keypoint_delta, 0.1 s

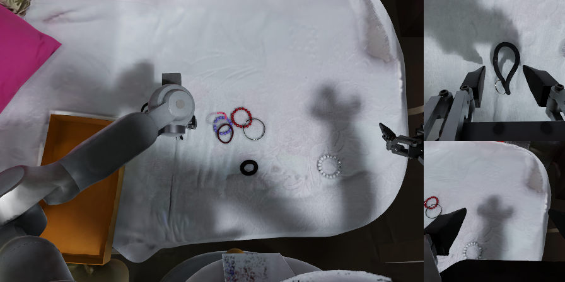R 408 824 315, -19 60 78, 97 -1 24, 98. L -89 1071 386, -1 98 21, 100 0 4, 51. Camera 1099, 0 95 31, 100 0 0

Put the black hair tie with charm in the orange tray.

L499502500459500499543500502
